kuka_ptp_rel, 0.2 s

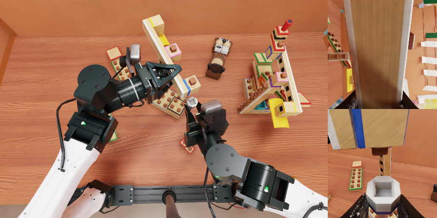R joints 64 51 49 -17 45 15, 230 -46 331, 93 30 -22, 30 -95 -3, 25. L joints -23 68 61 5 43 -86, 296 1 399, 41 -91 -2, -4 -4 100, 31. Camera 60 34 796, 34 -1 -94, -3 -100 0

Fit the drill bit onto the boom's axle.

R: PTP_REL {A1 -2.08, A2 0.32, A3 0.17, A4 1.02, A5 -3.58, A6 -0.93}
R: GRIP(0.0)
L: GRIP(0.0)
